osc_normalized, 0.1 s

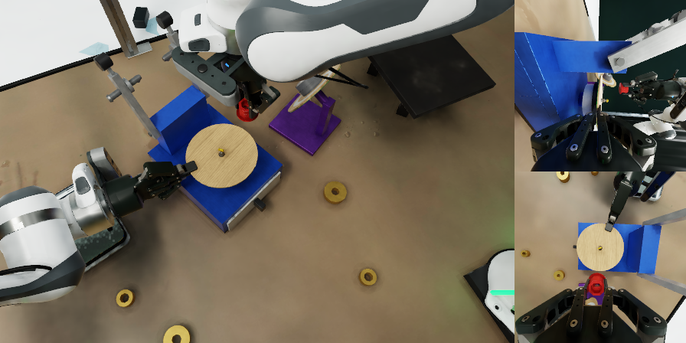R 513 -147 224, -1 0 -100, 91 41 -1, 33. L 484 -6 132, 2 -100 -3, 1 -3 100, 5. Camera 136 4 788, 39 -18 -90, -42 -91 0

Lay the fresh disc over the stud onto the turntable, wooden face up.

[-0.031, 0.075, -0.024, -0.001, -0.001, 0.095, 1.00, 0.000, 0.000, 0.000, 0.000, 0.000, 0.000, 0.99]
